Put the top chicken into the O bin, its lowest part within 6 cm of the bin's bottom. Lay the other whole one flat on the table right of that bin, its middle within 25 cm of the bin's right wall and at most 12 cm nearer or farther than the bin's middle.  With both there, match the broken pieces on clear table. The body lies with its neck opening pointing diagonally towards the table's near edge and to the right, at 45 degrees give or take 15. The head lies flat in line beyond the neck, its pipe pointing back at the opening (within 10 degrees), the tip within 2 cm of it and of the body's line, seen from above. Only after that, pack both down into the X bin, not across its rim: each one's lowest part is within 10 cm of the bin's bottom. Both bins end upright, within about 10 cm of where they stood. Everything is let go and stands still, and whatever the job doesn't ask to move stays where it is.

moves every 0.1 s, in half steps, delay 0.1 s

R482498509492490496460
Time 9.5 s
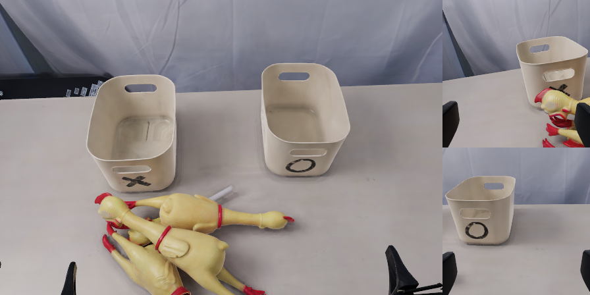C552 R579633304493517598600501507100 L433631299500509600599517498100

R461498516486480493460
R439490523482470489465
R427480529483464487484
R419480530483462485495
R414482532483464485500
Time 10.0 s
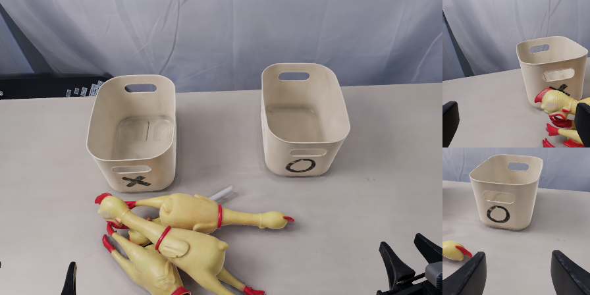C552 R568634308476534591596497526051 L433631299500509600599517498100

R439484523488474491500
R437486523490478492500
R429490525488476489500
R429490523490476492500
R425490525490478490500
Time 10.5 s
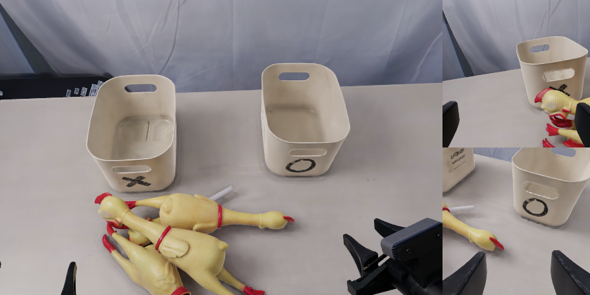C552 R555634312464546581590495543051 L433631299500509600599517498100

R419494524490476490500
R413496526488476489500
R411500524490478490500
R409500522490478490500
R409502520490478490500
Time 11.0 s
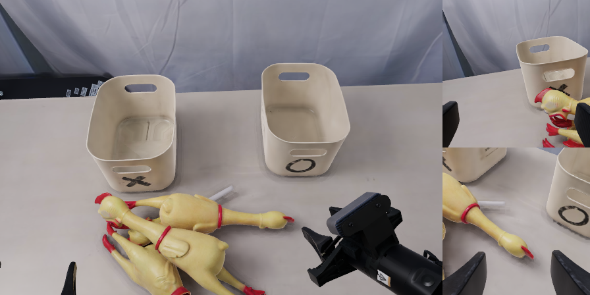C552 R537634317456558569581494558051 L433631299500509600599517498100

R437500513494484492500
R439506511494486492500
R429510511492486490500
R415512514491484488500
R439508511494488490500
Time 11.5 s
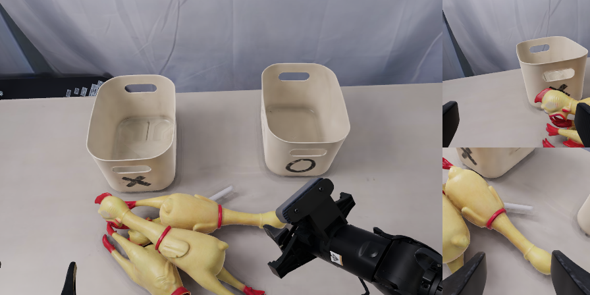C552 R524636319453564560575493566051 L433631299500509600599517498100

R440508509494488492500
R432510509494488490500
R417512510493486488500
R440510505496490492500
R440510505496488492500
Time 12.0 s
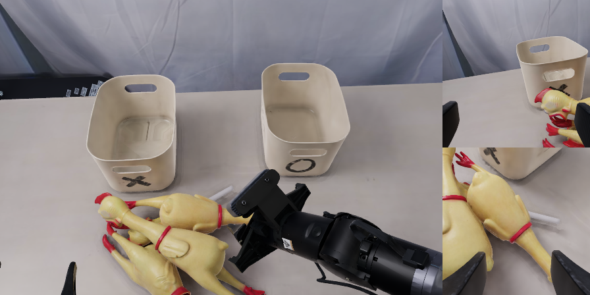C552 R509639321452570553568492573051 L433631299500509600599517498100

R432514507494488492500
R418514508495486488500
R442510505496490492500
R440512503496490492500
R432514505494488490500
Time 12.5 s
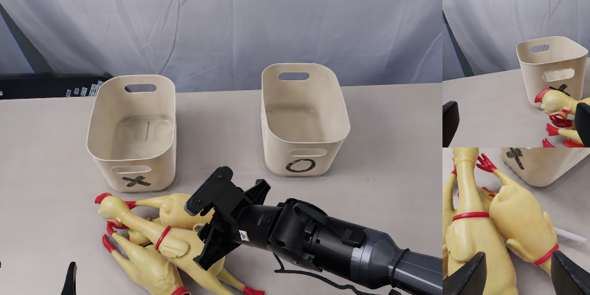C552 R495642323453575546562491578051 L433631299500509600599517498100

R418516504495486488500
R442512501496488492500
R442512501496488492500
R440512503496490492500
R434512503494490492500
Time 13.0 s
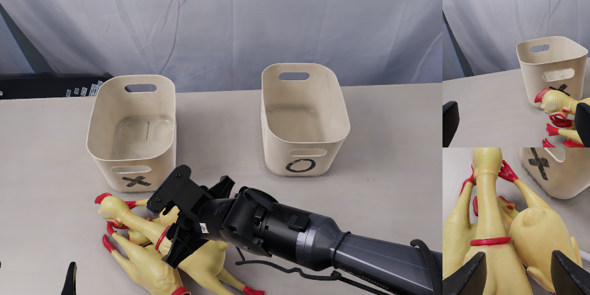C552 R481645324454580540555490583051 L433631299500509600599517498100

R444512499496490492500
R454510500496490492500
R462508500498492494500
R468506501498494496500
R474506499498494496500
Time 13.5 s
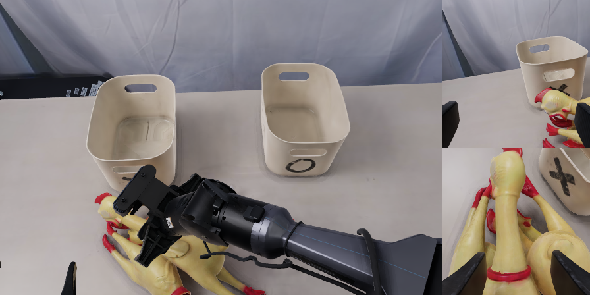C552 R472647324456582536551490586051 L433631299500509600599517498100

R478504499498494496500
R480504499500494498500
R480502499500496498500
R480502499500496498500
R484500499
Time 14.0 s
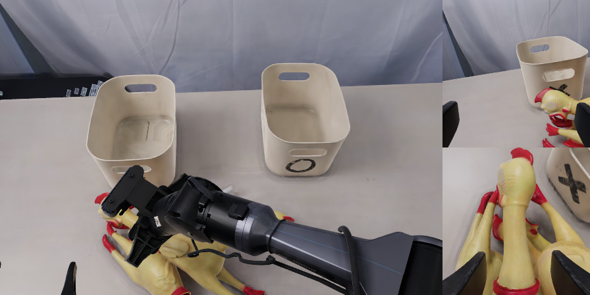C552 R468648324456583534549490587051 L433631299500509600599517498100

R490500500
R494500498
R496500498
R496498498
R496498500
R496498500
R496498500
R496498500
hold
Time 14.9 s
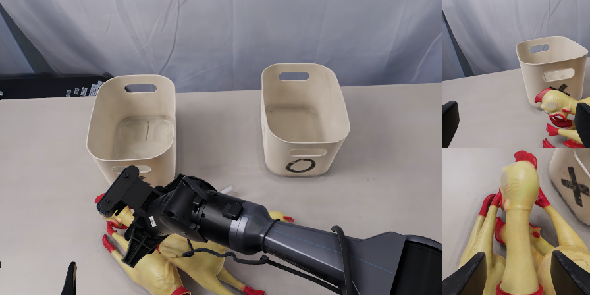C552 R467648324457584533548490587051 L433631299500509600599517498100

hold
hold
hold
hold
R486522509
R473544521
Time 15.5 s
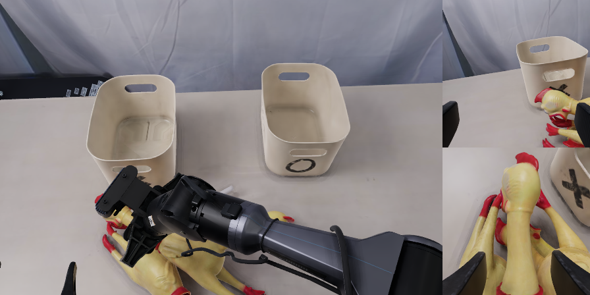C552 R466649325457584533547490588051 L433631299500509600599517498100

R465560526
R463562528
R467548524
R471534523504498506500
R481514517504498506460
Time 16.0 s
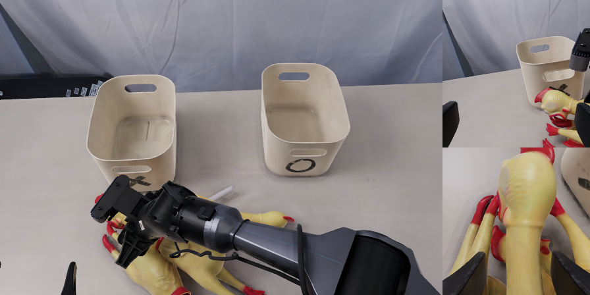C552 R461661328459585532547490588051 L433631299500509600599517498100

R487500511504500506460
R494492510502500504465
R494492508502502504475
R496492508502502504476
R496492508502502504476
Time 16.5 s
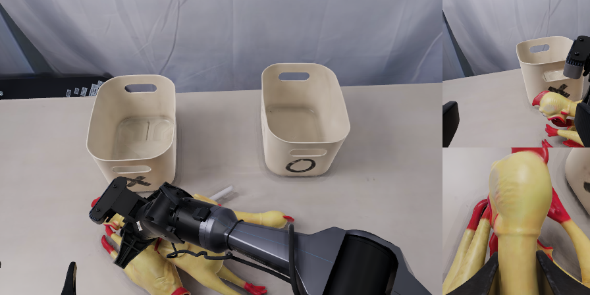C552 R459663329458585532546490588025 L433631299500509600599517498100

R496492506
R504464508
R510434508
R521408517506502502490
R529386525510500502490
R542374544516500503490
R553372559520500501490
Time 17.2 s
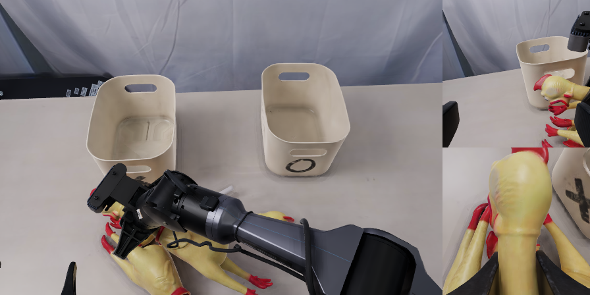C552 R462650331458584533546488588025 L433631299500509600599517498100

R563380575522502499490
R564388587524500497490
R560404587524500497490
R556416585522500497490
R539442556516500497490
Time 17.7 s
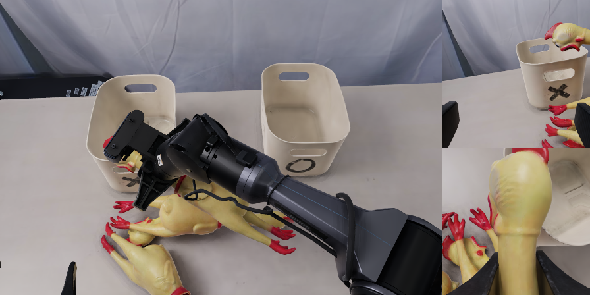C552 R472631346458580543545477586025 L433631299500509600599517498100

R523464531510500498490
R511480513506500500490
R508484506
R508486508
R508486508
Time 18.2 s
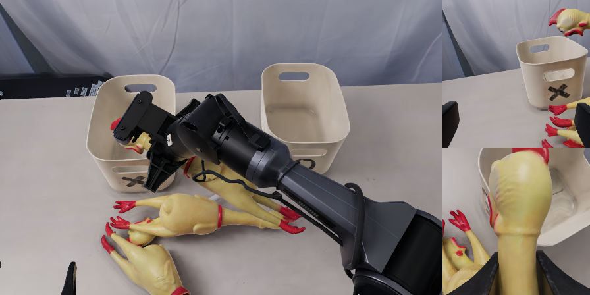C552 R474628349459579545544474586025 L433631299500509600599517498100

R508486508
R508486508
R508486508
R508486508
R508486506
R506488506
R502492504
R502494502
R500494504
R500496504
R500496502
R500496502
R500496502
R500496502
R500496502
R500496502
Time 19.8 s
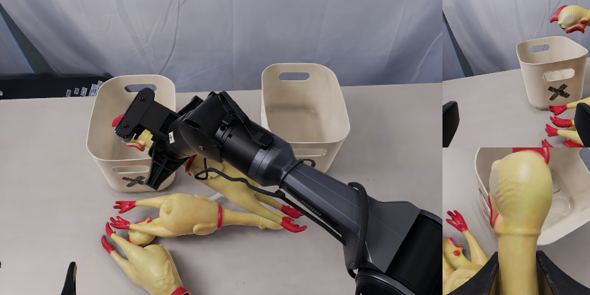C552 R475627350459579546545473585024 L433631299500509600599517498100

R500496502
hold
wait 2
R513484525504502498490
R526470547510502498490
R532464554510502498490
